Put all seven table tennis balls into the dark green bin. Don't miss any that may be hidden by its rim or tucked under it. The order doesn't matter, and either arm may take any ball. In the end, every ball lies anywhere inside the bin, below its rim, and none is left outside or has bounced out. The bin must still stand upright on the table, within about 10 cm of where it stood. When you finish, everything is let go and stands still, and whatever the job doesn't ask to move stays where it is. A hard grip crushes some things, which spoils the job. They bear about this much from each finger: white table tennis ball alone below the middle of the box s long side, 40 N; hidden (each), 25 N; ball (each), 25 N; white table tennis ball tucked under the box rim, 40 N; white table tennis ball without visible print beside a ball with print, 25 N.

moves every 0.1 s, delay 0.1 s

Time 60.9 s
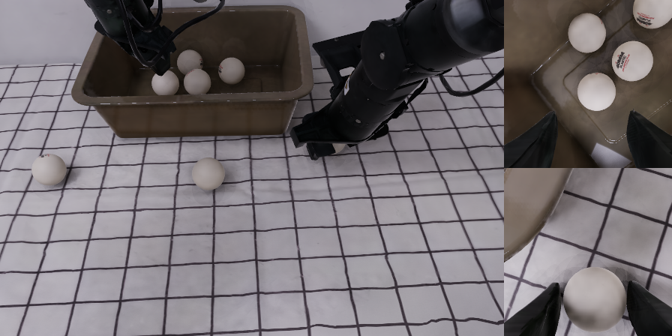C546 R522605360485590541592497539043 L462591387511592536581512443050

R498496505502500501492 L481486477496485497500
R498496505502500501492 L481488476496486497500
R498497504502500501492 L481492476497487497500
R498497503501500501495 L481494477497487497500
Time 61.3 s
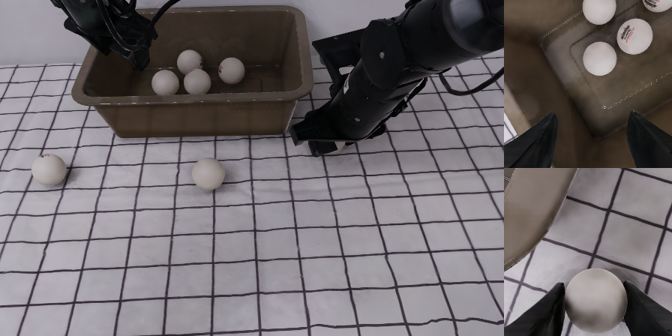C546 R522604361485590542592497539039 L457586379509594534589507456050

R500489499500501502495 L482497478498487497500
R502482495499502502506 L483498479499487497500
R503471490499503503500 L484500480499488497505
R504464487498504503500 L484501482499489497505
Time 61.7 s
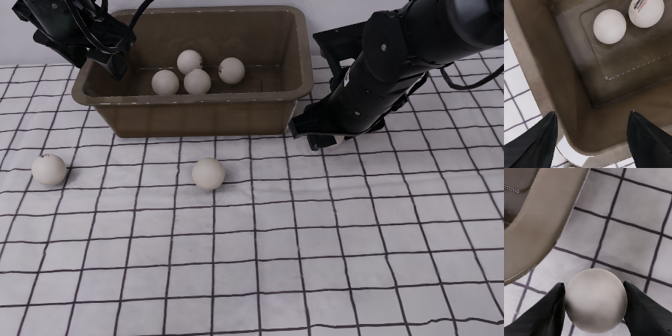C546 R521600361484589543593499538039 L451584371508594533595503468052

R503461485497505504500 L485502483499489498505
R503462484496506504500 L485504483499489498500
R498462486496506504500 L486505483499490498500
R494461489496506504500 L486505484499490498500
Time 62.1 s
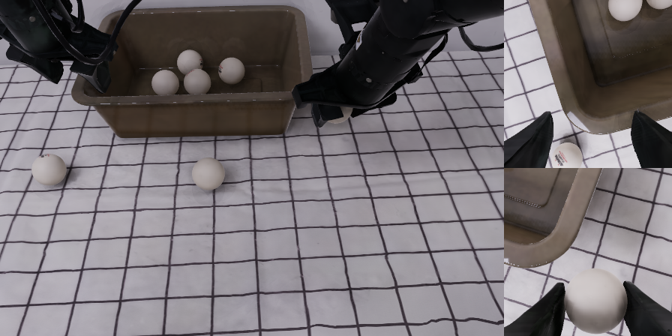C546 R522587358483589542594503533039 L447585365507594533598501478056

R485463496497505504500 L487506485499491498505
R477467501497505504500 L488506485499491498505
R470479507497504504500 L488507486499493498500
R467489512496504503500 L489508487499494499500
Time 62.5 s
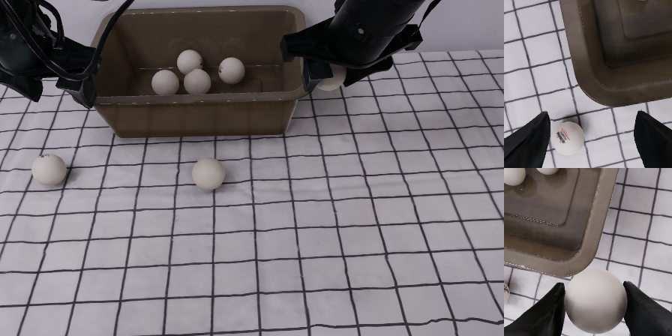C546 R516575360480588543596509526039 L443587359505595532599499487061

R467503514495504502500 L489509488500496499500
R468511515495504502500 L491509489
R469515516496504502500 L491510489
R469516517497504502500 L493510490
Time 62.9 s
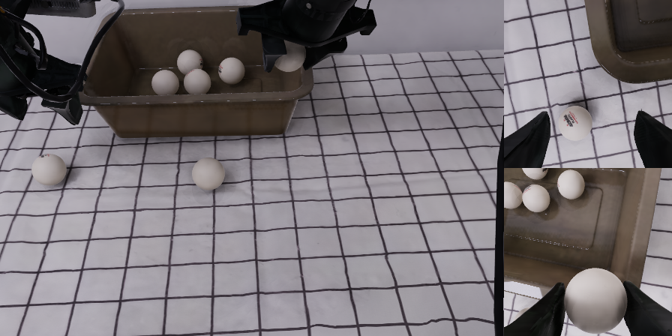C546 R505576367478589541597514521039 L440589355505595532600498490061

R470516517497504502500 L494510491
R470517516497504502500 L494511492
R470519515496504502500 L494511492
R471521514496505502500 L494511493
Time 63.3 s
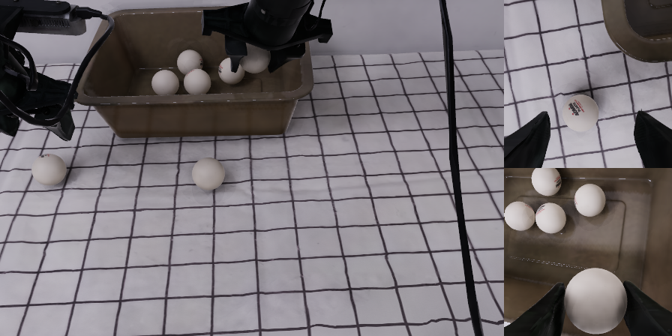C546 R495582375477589540597518516039 L437593352505595532600498491061

R472523513496505502500 L495511493
R475523511497504502500 L496510494
R483517506498502501500 L498507496
R487516503498502500500 L498506498
